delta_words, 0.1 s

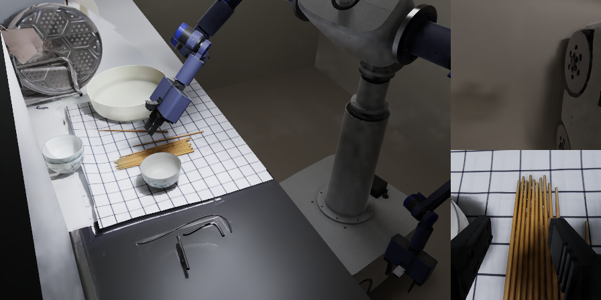R -224 784 1076, -58 73 -36, -42 12 90, 32. L 590 1298 905, -11 99 -8, -62 -1 78, 82. Base. Camera 893, 0 63 78, 100 0 0

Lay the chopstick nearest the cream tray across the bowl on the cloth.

R left 2 down 4 away 39 tipaway 2 cw 10 tipleft 2 open 1 L right 0 tipaway 0 B500500500
